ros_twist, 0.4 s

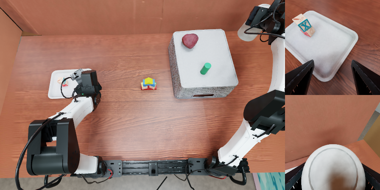R 583 -451 293, 80 -28 -53, -33 -94 0, 76. L 393 339 70, 56 49 -67, 61 -79 -7, 65. Camera 68 37 784, 35 2 -94, -2 -100 -3

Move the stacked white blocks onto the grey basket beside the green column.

right_twist: {linear: {x: 0.000, y: 0.000, z: 0.000}, angular: {x: 0.00, y: 0.00, z: 0.00}}
right_gripper: {position: 0.072}
left_twist: {linear: {x: 0.004, y: 0.107, z: -0.022}, angular: {x: 0.00, y: -0.02, z: 0.31}}
left_gripper: {position: 0.066}
